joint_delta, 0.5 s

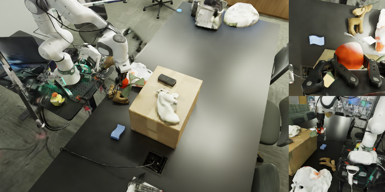R joints 0 -4 5 -136 -2 132 -3, 481 47 354, -2 -2 -100, -17 99 -1, 64. Camera 1049 -654 1341, -31 53 -79, 86 50 0

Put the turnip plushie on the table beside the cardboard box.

R487366473335517544471460
